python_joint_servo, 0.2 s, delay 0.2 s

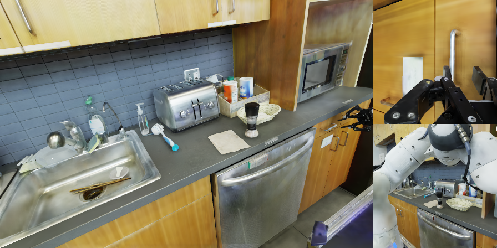R joints -48 52 -23 -108 89 104 -52, 372 -449 -74, 79 33 -52, 56 -3 83, 35. Camera -36 613 435, 83 -37 -42, -46 -88 -14
arm.servo_j([-0.846, 0.905, -0.403, -1.877, 1.551, 1.809, -0.914])
arm.gripper.move(0.035)

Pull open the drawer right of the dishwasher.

arm.servo_j([-0.807, 0.969, -0.363, -1.827, 1.607, 1.876, -0.917])
